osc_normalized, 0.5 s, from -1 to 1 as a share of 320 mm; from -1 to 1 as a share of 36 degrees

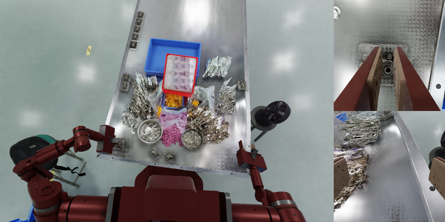R 330 -424 81, 91 -2 -41, -16 -93 -32, 74. L 308 304 61, 2 -39 -92, -100 -4 -1, 9. Camera 79 4 1167, 37 3 -93, 5 -100 -1

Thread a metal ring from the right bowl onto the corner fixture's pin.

[0.000, 0.000, 0.000, 0.000, 0.000, 0.000, -1.00, 0.001, 0.002, 0.000, 0.001, 0.008, 0.002, 0.36]
